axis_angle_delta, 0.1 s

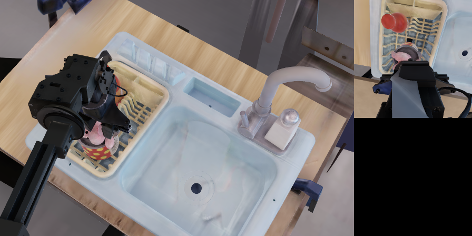R 267 109 138, -2 3 -100, 18 -98 -3, 22. Camera 110 -136 738, 35 24 -91, 56 -83 0

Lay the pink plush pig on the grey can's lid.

position: -0.1 -0.5 3.0; rotation: -0.34 0.79 -0.51 0.2; gripper: 2.3
